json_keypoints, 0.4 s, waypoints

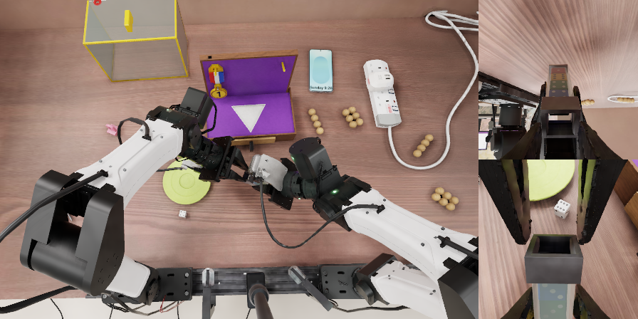R 228 -13 76, 23 66 -71, 94 -34 -2, 22. L 242 25 112, -24 -70 -68, 95 -32 0, 26. Camera 63 33 785, 30 0 -95, -1 -100 -1
{"right": {"points": [200.7, -92.6, 161.9, 208.3, -5.8, 76.8, 247.8, -20.0, 76.2]}, "left": {"points": [270.1, 109.2, 192.8, 263.4, 18.1, 111.7, 220.2, 32.7, 111.8]}}

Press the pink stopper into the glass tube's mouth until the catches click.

{"right": {"points": [200.0, -94.0, 160.4, 213.3, -9.4, 74.9, 242.7, -20.2, 74.5]}, "left": {"points": [276.8, 112.3, 192.6, 268.5, 22.4, 110.6, 227.5, 35.9, 111.3]}}
